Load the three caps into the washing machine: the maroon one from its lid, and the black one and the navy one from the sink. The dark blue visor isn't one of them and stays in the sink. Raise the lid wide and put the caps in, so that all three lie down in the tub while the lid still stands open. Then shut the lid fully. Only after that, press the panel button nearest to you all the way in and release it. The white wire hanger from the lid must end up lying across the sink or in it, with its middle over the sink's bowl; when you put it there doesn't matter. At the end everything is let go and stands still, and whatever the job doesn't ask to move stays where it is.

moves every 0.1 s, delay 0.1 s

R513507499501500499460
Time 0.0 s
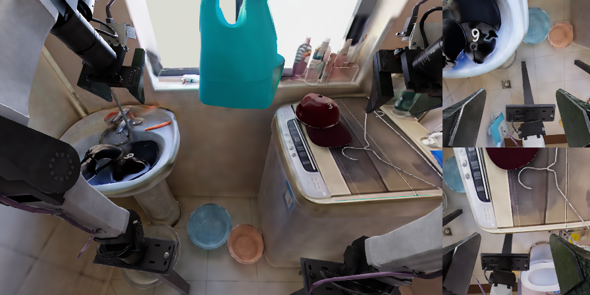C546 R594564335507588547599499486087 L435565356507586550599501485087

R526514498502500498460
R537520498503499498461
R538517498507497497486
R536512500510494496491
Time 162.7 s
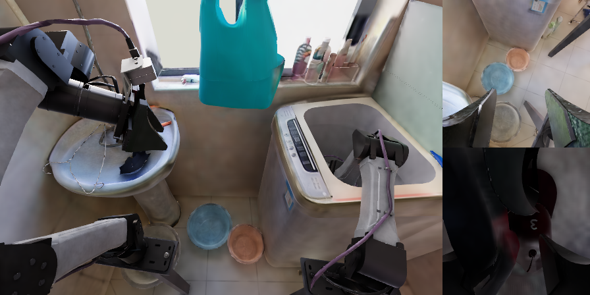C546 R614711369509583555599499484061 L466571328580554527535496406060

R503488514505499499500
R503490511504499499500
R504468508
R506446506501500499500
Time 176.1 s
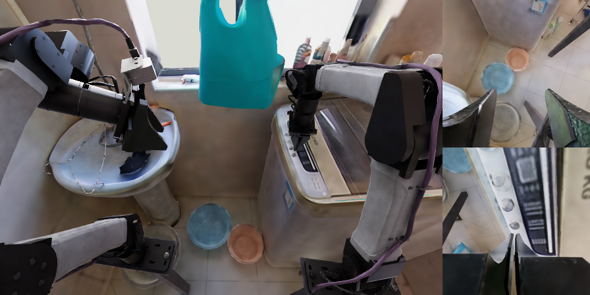C546 R562618358509599511597494476002 L466571328580554527535496406060

R504504493495503495500
R504506495496502495500
R504506495496502495500
R504507496497502495500
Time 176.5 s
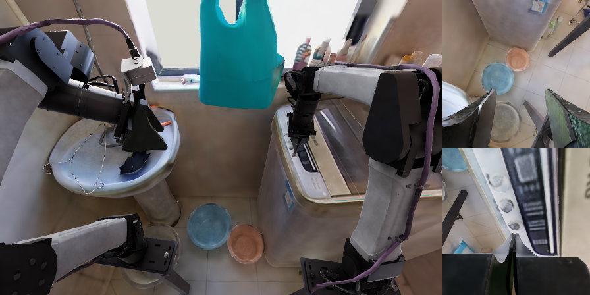C546 R562620357509599509596494475000 L466571328580554527535496406060

R504509497497502495500
R504508497497502495500
R504506497497502495500
R504504496497502495500
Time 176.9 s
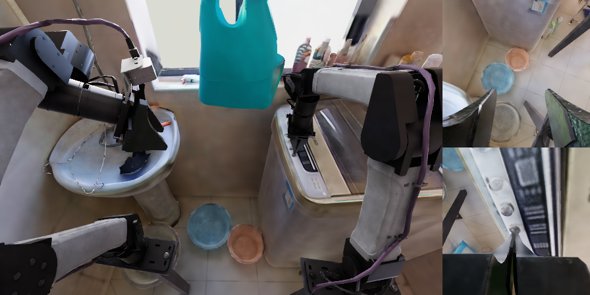C546 R562621357509599508596493474000 L466571328580554527535496406060

R504502496498502495500
R504502496498502495500
R504501496498502495500
R503502496498501496500
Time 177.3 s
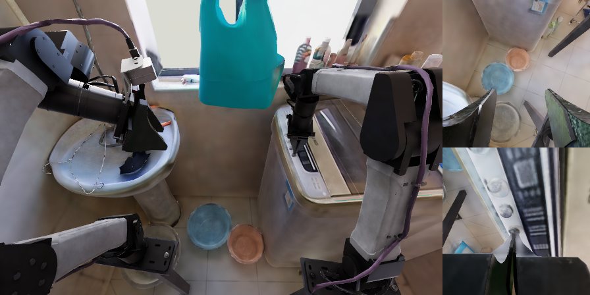C546 R562622358510599508596492474000 L466571328580554527535496406060

R502501495498501497500
R501500495
R501499495
R501499495
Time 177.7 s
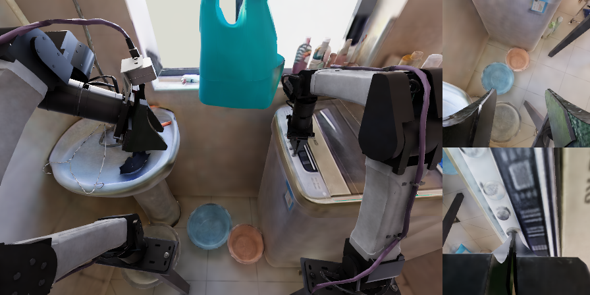C546 R563622358513599508596489472000 L466571328580554527535496406060

R500499496
R500500497
R500500498
hold
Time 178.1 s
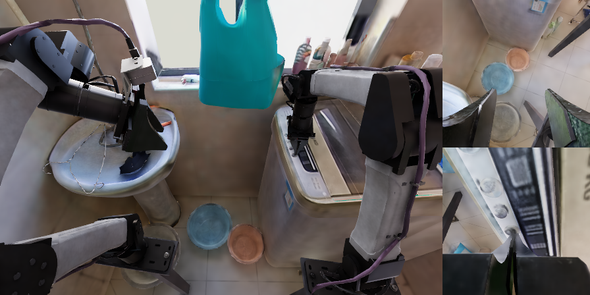C546 R563622357514599506595489472000 L466571328580554527535496406060

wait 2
R499501501
R498502502
R498505503
R499508503
R499509503
R500510504
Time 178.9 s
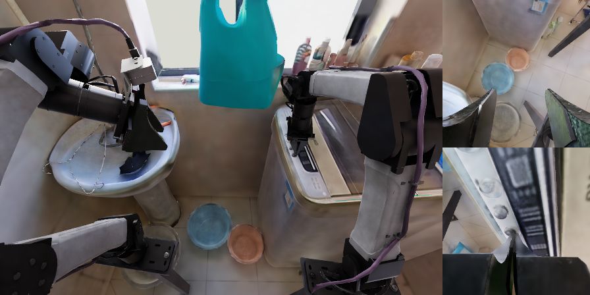C546 R563623356514599505595488473000 L466571328580554527535496406060

R500511505
R500513506
R501521507
R502528507
R503535507
R504542507
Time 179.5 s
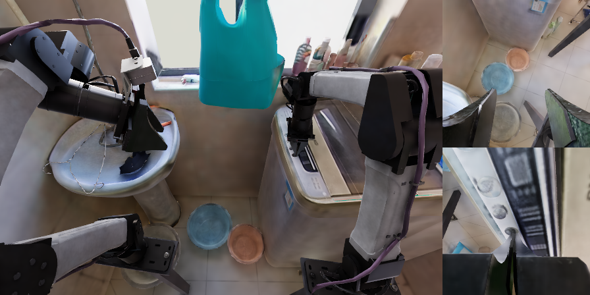C546 R563623356514599505595488473000 L466571328580554527535496406060

R505547509
R505554510
R504554510
R504553510
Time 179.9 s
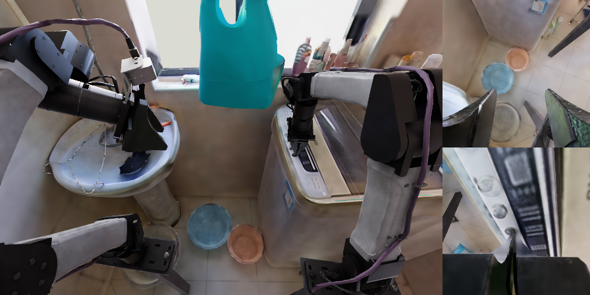C546 R563623356514599507595489472000 L466571328580554527535496406060

R503544510
R502536510
R501530509
R500526508
R500526506
R500523505
R501521505
R501519505
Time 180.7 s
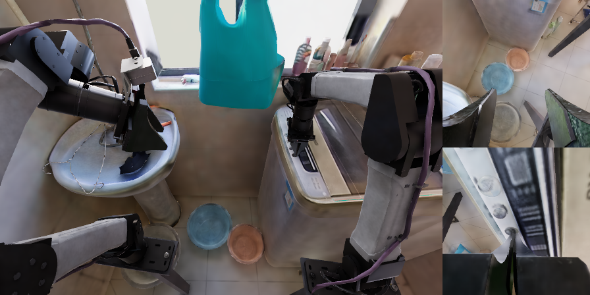C546 R563623356514599507595489472000 L466571328580554527535496406060

R501519505
R501519505
R501519506
R501519506
R501519507
R501519506
R501519507
R501519507
R501519506
R501519506
R501519506
R501519506
R501519506
R498501504499500500514
R496482501499500500506
R493470489499500500520
R493458476500500500514
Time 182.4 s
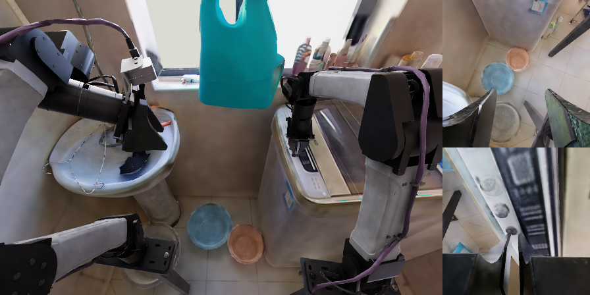C546 R562623356514599505596488473009 L466571328580554527535496406060

R493461472501500500540
R495462475504500501529
R498471479504501501518
R500481482
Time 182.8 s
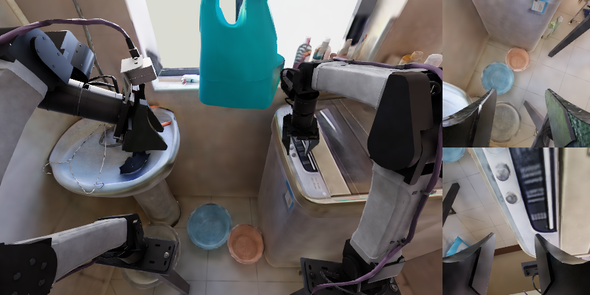C546 R560614349514599504596488474050 L466571328580554527535496406060

R500485486
R499485488
R498483491504501501500
R499483491504501501500
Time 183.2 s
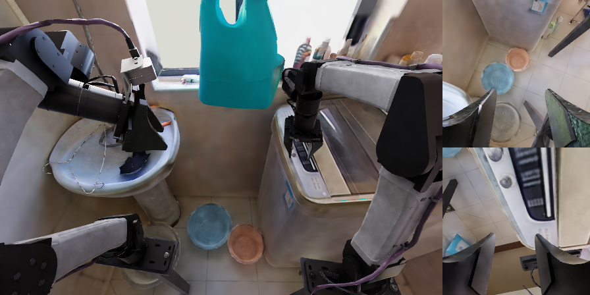C546 R560613345514599502596487474050 L466571328580554527535496406060

R499483491504501501500
R499485492504500501500
R499487494504500501500
R499488497504500501500
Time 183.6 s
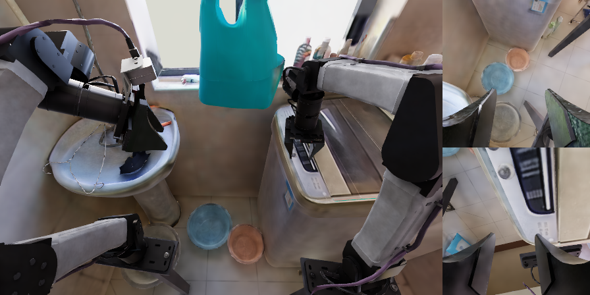C546 R559611343514599503596487474050 L466571328580554527535496406060

R500488498504501501500
R500488499504501501500
R500488499504500501500
R500490499504500501500
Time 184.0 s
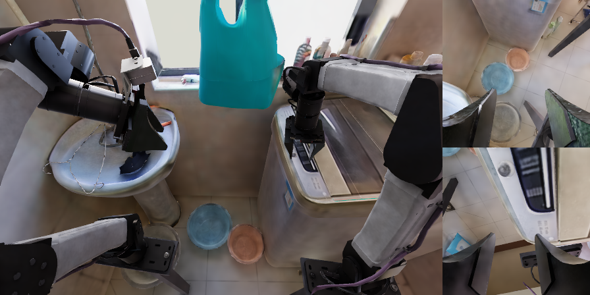C546 R559611342514599503596488473050 L466571328580554527535496406060

R500493499
R500498500
hold
R500502500
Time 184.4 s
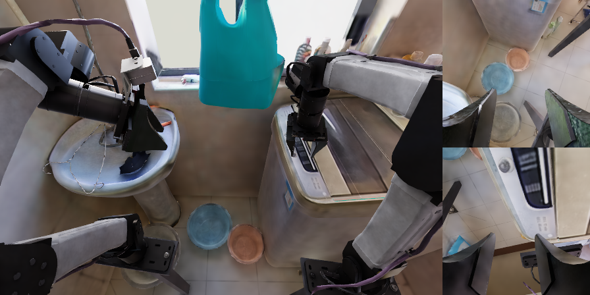C546 R559608342513599507596489473050 L466571328580554527535496406060

R500502500
R500502500
hold
hold
hold
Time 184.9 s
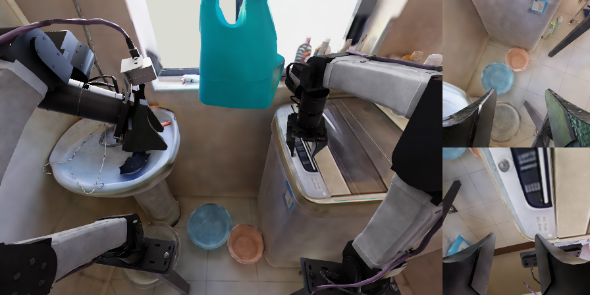C546 R559608341513599506596489473050 L466571328580554527535496406060

hold
hold
hold
hold
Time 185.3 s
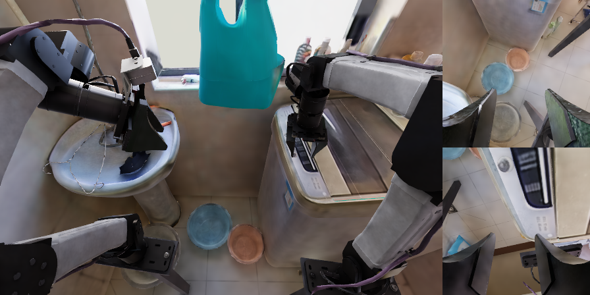C546 R559608341513599506596489473050 L466571328580554527535496406060

hold
hold
hold
hold
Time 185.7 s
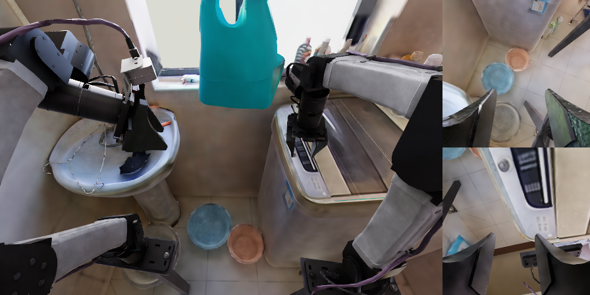C546 R559608341513599506596489473050 L466571328580554527535496406060

hold
hold
hold
hold
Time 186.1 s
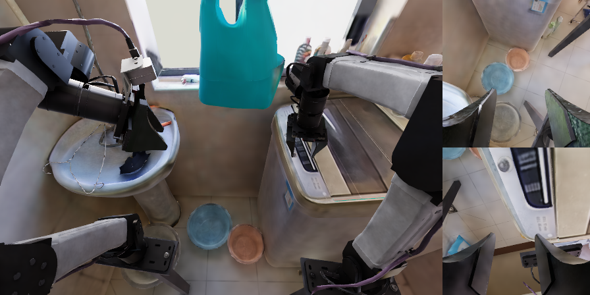C546 R559608341513599506596489473050 L466571328580554527535496406060

done
